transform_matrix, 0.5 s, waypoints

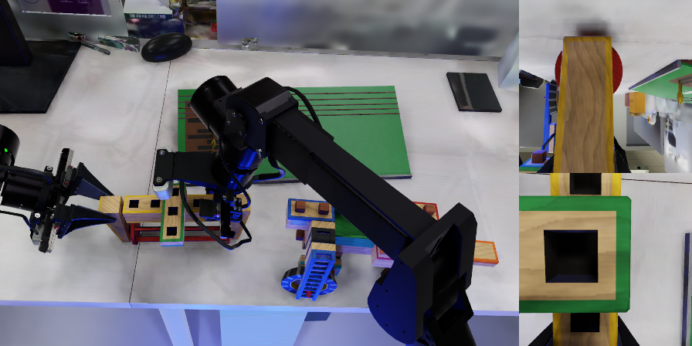R 344 76 91, -3 32 -95, 99 11 0, 31. L 327 229 91, 11 -86 -50, 99 13 -2, 31. Camera -10 8 700, 57 0 -82, 7 -100 5
right matrix: -0.103 0.994 -0.033 0.344 0.943 0.108 0.315 0.076 0.317 0.002 -0.948 0.091; gripper: 0.031
left matrix: -0.081 0.991 0.109 0.327 0.494 0.135 -0.859 0.229 -0.866 -0.016 -0.500 0.091; gripper: 0.031

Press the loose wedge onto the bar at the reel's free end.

right matrix: -0.131 0.990 -0.044 0.334 0.920 0.138 0.368 0.104 0.370 0.008 -0.929 0.095; gripper: 0.000
left matrix: -0.064 0.993 0.097 0.327 0.477 0.116 -0.871 0.221 -0.876 -0.010 -0.482 0.095; gripper: 0.000
